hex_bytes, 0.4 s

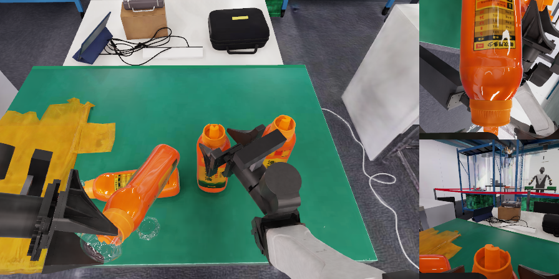R 19 467 330, -54 -10 83, 84 1 55, 74. L -156 394 85, 85 53 8, 45 -79 42, 63. Camera 715, 1 81 58, 100 -1 0

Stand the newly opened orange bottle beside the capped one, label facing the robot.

AEA6CE5E1A417E361B00F800800800800800800AE4
